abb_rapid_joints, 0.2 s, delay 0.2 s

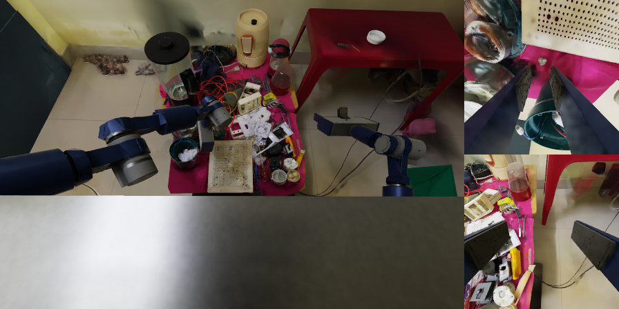R joints -100 79 103 -113 23 58 -9, 575 -369 213, 74 4 -67, 2 -100 -5, 86. L joints -131 -122 147 -8 -13 64 28, 526 133 85, 5 20 -98, -98 -16 -8, 26. Torso joints 258. Base. Head 0 66. Camera 120 0 869, 41 1 -91, 0 -100 0
T_ROB_R: MoveAbsJ [-100.2,79.4,103.1,-112.6,22.8,57.6,-9.4], vmax, fine, tool0;
T_ROB_R: g_MoveTo 86.0;
T_ROB_L: MoveAbsJ [-131.2,-121.7,147.0,-7.7,-12.7,64.1,27.6], vmax, fine, tool0;
T_ROB_L: g_MoveTo 25.7;
Set_torso [257.6];
Set_base [0.0,0.0,0.0];
Set_head [0.0,65.7];

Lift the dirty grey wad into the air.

T_ROB_R: MoveAbsJ [-98.0,79.3,104.6,-118.4,22.7,65.7,-7.9], vmax, fine, tool0;
T_ROB_L: MoveAbsJ [-134.3,-122.0,146.7,-8.6,-16.0,69.2,29.7], vmax, fine, tool0;
T_ROB_L: g_MoveTo 24.6;
Set_torso [218.4];
Set_base [-0.2,-0.1,0.0];
Set_head [0.0,65.6];
